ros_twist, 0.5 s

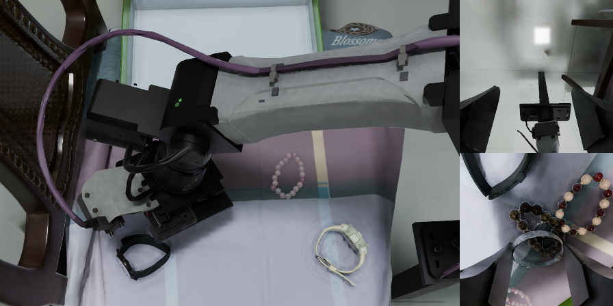R 84 -1 23, -18 24 -96, 88 48 -4, 58. L 277 440 300, 45 -2 -89, 0 -100 2, 87. Camera -115 -40 698, 36 -2 -93, -5 -100 0

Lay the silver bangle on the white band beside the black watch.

right_twist: {linear: {x: 0.000, y: 0.001, z: 0.000}, angular: {x: 0.00, y: 0.00, z: 0.00}}
right_gripper: {position: 0.052}
left_twist: {linear: {x: 0.000, y: 0.000, z: 0.000}, angular: {x: 0.00, y: 0.00, z: 0.00}}
left_gripper: {position: 0.087}
